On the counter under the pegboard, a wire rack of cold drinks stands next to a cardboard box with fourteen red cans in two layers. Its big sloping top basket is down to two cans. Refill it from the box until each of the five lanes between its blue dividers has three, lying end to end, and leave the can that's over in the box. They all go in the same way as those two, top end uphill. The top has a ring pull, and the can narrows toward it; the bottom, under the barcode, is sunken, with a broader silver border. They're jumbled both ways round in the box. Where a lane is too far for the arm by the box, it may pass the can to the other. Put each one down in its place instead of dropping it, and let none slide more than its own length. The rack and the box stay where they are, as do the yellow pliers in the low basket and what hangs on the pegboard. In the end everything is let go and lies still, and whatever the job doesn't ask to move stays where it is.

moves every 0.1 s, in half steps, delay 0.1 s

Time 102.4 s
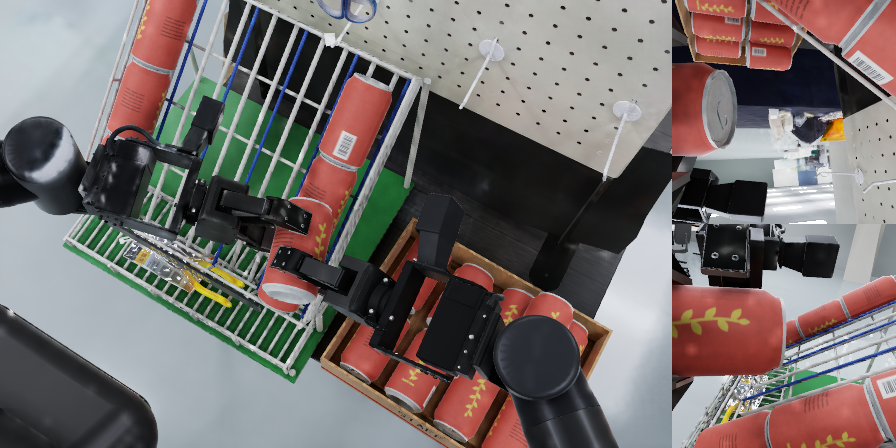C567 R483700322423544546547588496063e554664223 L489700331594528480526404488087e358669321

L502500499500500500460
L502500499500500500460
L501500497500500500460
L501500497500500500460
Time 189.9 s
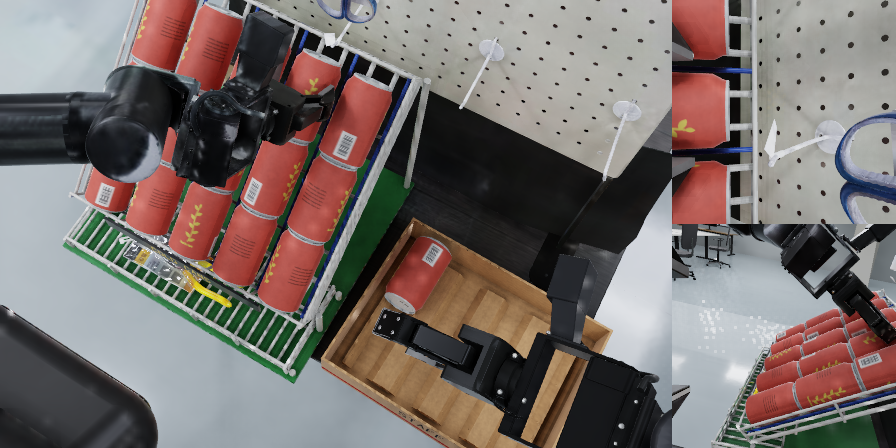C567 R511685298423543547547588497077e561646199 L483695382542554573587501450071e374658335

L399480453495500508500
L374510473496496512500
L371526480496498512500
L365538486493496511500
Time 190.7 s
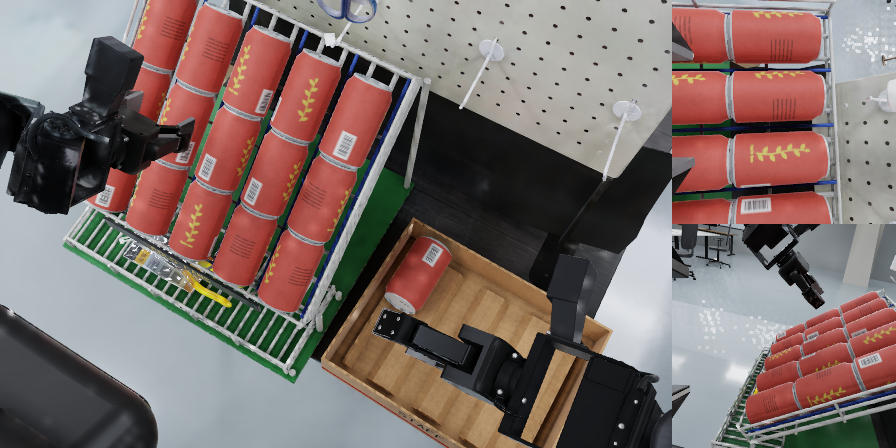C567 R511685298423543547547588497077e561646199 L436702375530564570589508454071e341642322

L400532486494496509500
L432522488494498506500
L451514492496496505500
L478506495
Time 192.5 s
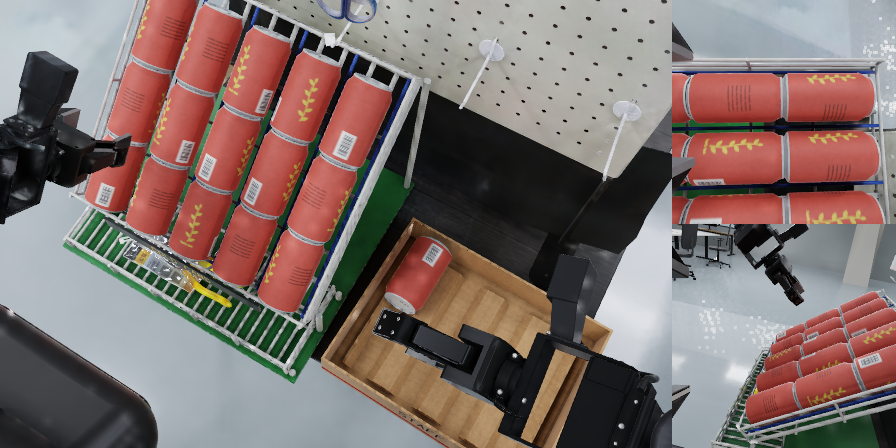C567 R511685298423543547547588497077e561646199 L420707373525568569590510457071e332633314

done
